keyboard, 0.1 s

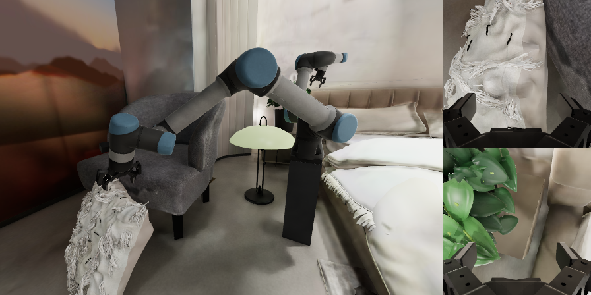R 961 -163 1944, -13 92 37, 99 15 -4, 85. L -394 308 636, -36 87 35, 69 0 72, 85. Camera 664, 0 24 97, 100 0 0

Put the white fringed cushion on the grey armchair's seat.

L> a2 f5 w2 x1
